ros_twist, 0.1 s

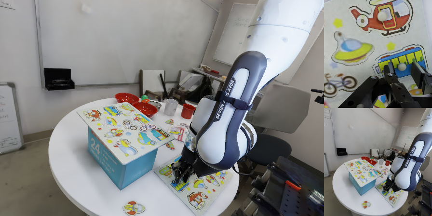R 410 72 22, 0 0 -100, 34 94 0, 31. Camera 254 499 485, 56 -72 -42, -69 -68 24

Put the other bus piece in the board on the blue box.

twist: {linear: {x: 0.000, y: -0.015, z: 0.099}, angular: {x: 0.01, y: 0.00, z: -0.05}}
gripper: {position: 0.030}
